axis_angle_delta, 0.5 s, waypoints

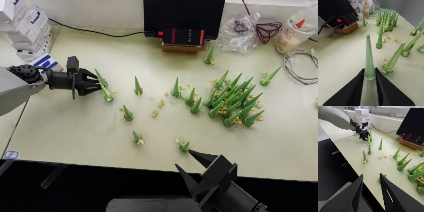R 306 -93 145, 66 59 -46, 66 -75 -1, 42. L 589 172 31, 15 -91 -39, -99 -15 -1, 27. Camera 263 -30 530, 43 -1 -91, -1 -100 0

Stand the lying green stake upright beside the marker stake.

right position: 0.0 0.0 0.0; gripper: 4.4
left position: 0.4 -0.2 -1.1; rotation: -0.86 0.20 0.46 0.7; gripper: 0.0
